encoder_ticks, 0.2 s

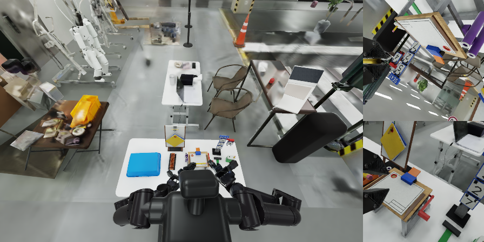R joints -1 -72 49 -146 -118 -37 -41, 370 -174 313, 66 27 -70, -53 -50 -68, 24. L joints -3 38 -59 -115 143 -16 -8, 373 -53 272, 70 -68 -19, 48 27 83, 8. Camera -81 67 1420, 62 -1 -79, 1 -100 2
2033,1234,2610,392,709,1627,1581,24,2013,2483,1382,745,3677,1871,1954,8

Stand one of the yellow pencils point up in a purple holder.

2034,1212,2614,433,726,1649,1604,24,1987,2493,1337,747,3557,1833,1971,0
